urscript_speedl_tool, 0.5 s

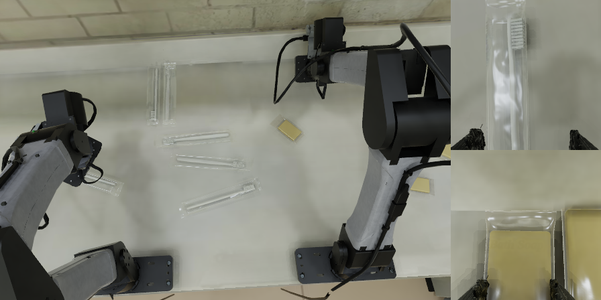R 215 686 528, 1 80 59, 100 -3 3, 34. L -351 630 233, -46 87 18, 36 0 93, 47. Camera 702, -2 92 39, 100 2 0

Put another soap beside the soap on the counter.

speedl(in_tool([0.000, 0.001, 0.000, -0.01, 0.00, 0.00]), a=5) # right
rq_move(255) # right
speedl(in_tool([0.000, -0.001, 0.000, 0.00, 0.00, 0.00]), a=5) # left
rq_move(125) # left
